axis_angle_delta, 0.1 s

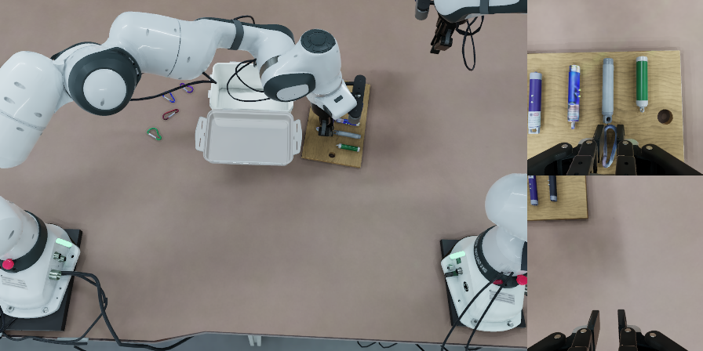R 547 -444 159, 0 -1 -100, 98 -17 0, 23. L 360 -176 30, -4 -20 -98, -98 18 0, 17. Camera -271 -11 1123, 41 1 -91, 3 -100 1

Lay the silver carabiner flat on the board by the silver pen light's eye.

right position: 0.0 0.0 0.0; gripper: 2.3
left position: 0.2 -0.1 -0.2; rotation: -0.13 0.20 0.97 0.3; gripper: 0.0
